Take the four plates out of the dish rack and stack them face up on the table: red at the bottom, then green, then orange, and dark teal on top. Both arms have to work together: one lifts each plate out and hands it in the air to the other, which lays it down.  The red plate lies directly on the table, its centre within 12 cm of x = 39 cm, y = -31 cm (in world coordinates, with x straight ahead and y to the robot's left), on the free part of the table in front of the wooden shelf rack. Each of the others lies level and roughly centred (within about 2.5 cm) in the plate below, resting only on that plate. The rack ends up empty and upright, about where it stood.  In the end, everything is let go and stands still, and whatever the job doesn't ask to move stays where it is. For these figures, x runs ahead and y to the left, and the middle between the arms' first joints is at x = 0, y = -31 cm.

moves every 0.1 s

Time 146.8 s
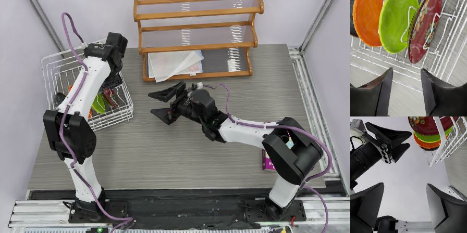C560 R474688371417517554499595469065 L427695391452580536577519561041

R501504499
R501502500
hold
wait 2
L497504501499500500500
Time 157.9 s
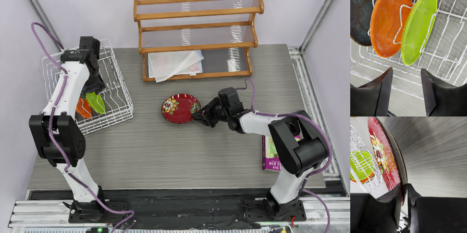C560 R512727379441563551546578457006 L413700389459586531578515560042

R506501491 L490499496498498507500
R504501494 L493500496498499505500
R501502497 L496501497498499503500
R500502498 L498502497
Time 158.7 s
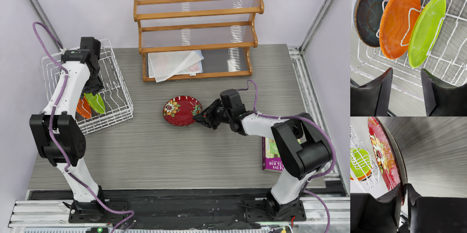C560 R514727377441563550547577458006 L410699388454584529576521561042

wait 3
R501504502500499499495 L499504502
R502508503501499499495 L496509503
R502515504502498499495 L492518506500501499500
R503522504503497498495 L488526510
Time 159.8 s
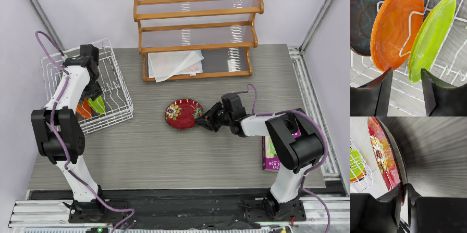C560 R515734377441564550549577460006 L406709389454585526576523561042

R498505504503499500495 L495504511504503499500
R498505503 L497502508503502499500
R498505503 L497500506502502499500
R498505503 L496500505
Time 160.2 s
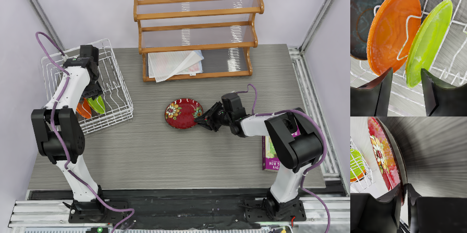C560 R515734378440563550549578461006 L406710390454584528577522560042

R499505502 L496500504
R499503501 L497500504
R500502500500500499517 L497500504502501499460
R500502499499500499517 L498500503501501499460
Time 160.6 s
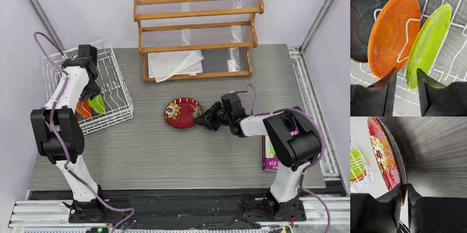C560 R515735379440561551549579463013 L405710391455584530577521560018

R500502499499500499515 L500500501501500499472
R501503498 L500500500500500500495
R501503498 L500500500500500500494
R501503498 L500500500500500500494
R501503498
R503503496 L500496500
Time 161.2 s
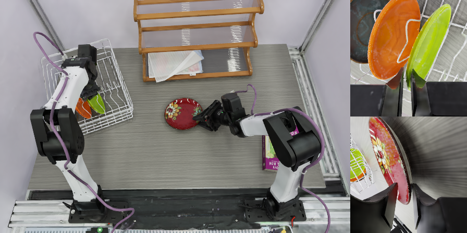C560 R515735379440561551549579463022 L405710391455584530578520560007

R505503495 L499492500
R511501490 L497477499502499500494
R516500485 L496462497503499501494
R523497479 L493438495506498503494
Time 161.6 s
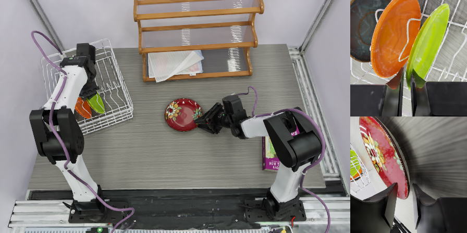C560 R516737376441563550550577462022 L405709391456585529578520560007

R526489478 L490418493510497505494
R525479479 L492408490513497504495
R523474478 L496403486514497502495
R510465481499499503500 L511416482514501494495
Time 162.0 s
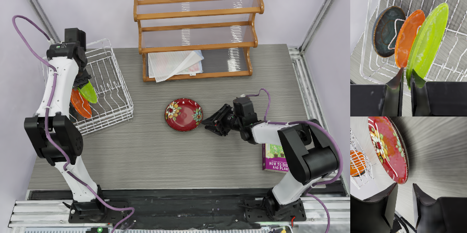C560 R523729372440560553548580464022 L403688392454582535577516562007

R498460482498499505500 L526432480513504486495
R475460485496499510540 L546462476509510474495
R457458491495500514540 L561482476507514466495
R437453498496500520531 L572494479507517459495
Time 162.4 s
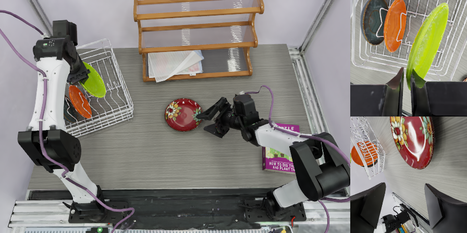C560 R519719368435556552544583466059 L411679388471585544583499556007

R430448504497502523505 L578501481506518455495
R429447511498505524500 L577498487508517455495
R429447516499506525500 L575493494510517456495
R433447518500507525500 L564488498511514462495
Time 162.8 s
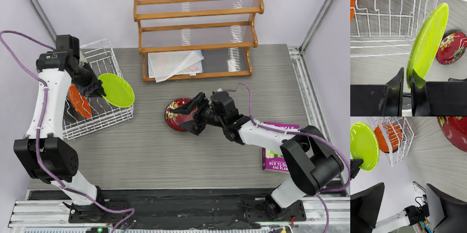C560 R496707366423543546529589465063 L431686380513590542584468544007

R437446519501508525500 L554482500512511468495
R450452518501508522500 L537477503512507478495
R461458516501508518500 L525474504511504485495
R479469515501507513500 L517473504510502490495
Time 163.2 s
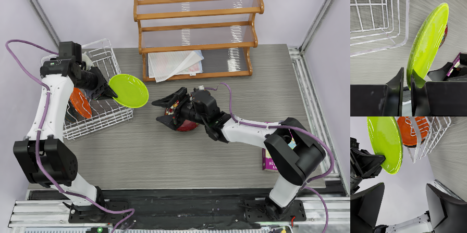C560 R477696368417529547512593464063 L441687379535583543578449536007

R491478513500506509500 L513476502508502493495
R498485511500506506500 L512478500507501494495
R499489510500505504500 L511479499506501494495
R499490509501505504500 L509480499506501495495
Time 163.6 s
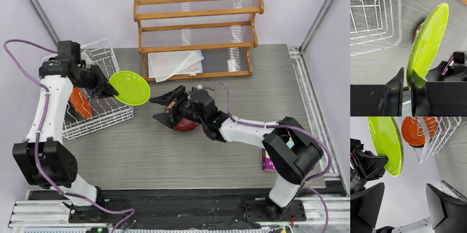C560 R475693369416525549507593464063 L443685380538580546576445534007

R499490508501504503500 L507486500504501497495
R499491507501503503500 L505493501
R499493505501502502500 L502499502
R500497502 L500500503
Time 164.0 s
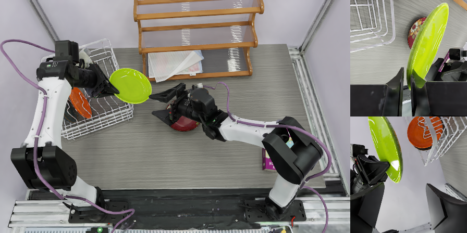C560 R475691371417522552503593464063 L444681379541578548574441532007

L500500503
R500502499 L500500503
R500503499 L500500503
R500503499 L499501503
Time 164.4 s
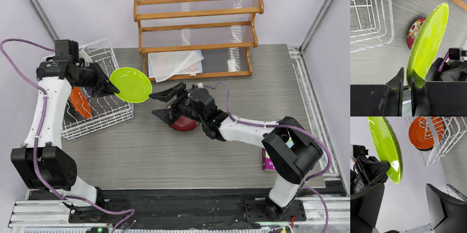C560 R475690371418522552502594465063 L444681380541577549574441532007

R500503499 L499503502
R500502499 L499504501
R500501499 L499504501
L499503500
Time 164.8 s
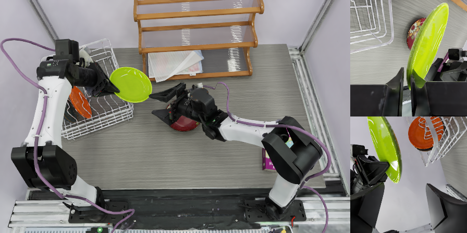C560 R475690371418522552502593465063 L444681380541577549574441532007

L499502500
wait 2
R497501502
R493501505499499500500
R484500513
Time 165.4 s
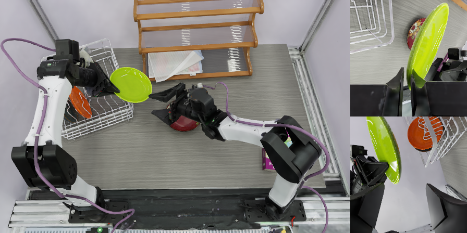C560 R474691372418522552503593464063 L444681380541577549574441532007

R477498519499499502500
R475499520
R477502517
R484502510
